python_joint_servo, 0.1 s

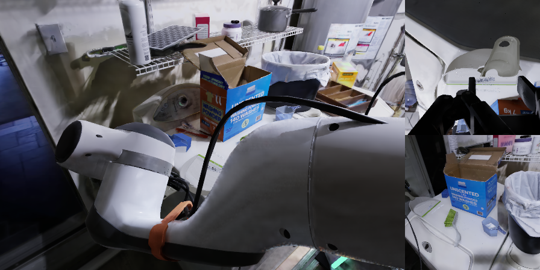R joints -62 -51 103 -109 15 103 107, 393 339 106, 16 -61 -78, 96 29 -3, 55. Camera 11 535 570, 65 -48 -58, -59 -81 1
arm.servo_j([-1.078, -0.898, 1.802, -1.908, 0.257, 1.806, 1.867])
arm.gripper.move(0.055)

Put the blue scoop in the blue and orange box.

arm.servo_j([-0.902, -0.787, 1.640, -2.085, 0.192, 1.919, 1.703])
arm.gripper.move(0.042)
